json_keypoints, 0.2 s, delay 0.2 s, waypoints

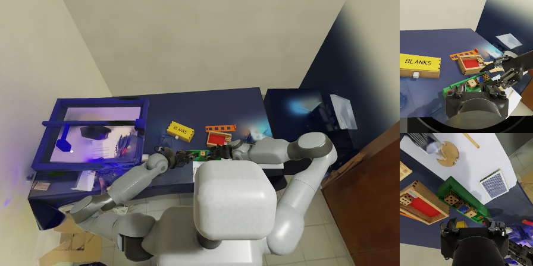R 504 -14 97, 37 52 -77, -76 64 8, 74. L 485 59 132, 52 -59 -62, -54 -79 30, 40. Camera -87 24 1347, 50 0 -86, -1 -100 -1
{"right": {"points": [459.9, -76.9, 189.5, 539.5, -44.5, 93.4, 468.0, 16.0, 100.5]}, "left": {"points": [423.0, 130.0, 206.0, 469.3, 35.7, 140.8, 501.6, 82.7, 123.1]}}

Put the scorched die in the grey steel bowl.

{"right": {"points": [499.6, -103.8, 171.0, 561.4, -29.2, 85.9, 469.5, -9.3, 88.7]}, "left": {"points": [426.8, 36.5, 213.9, 486.9, -10.4, 116.7, 495.1, 47.5, 111.5]}}
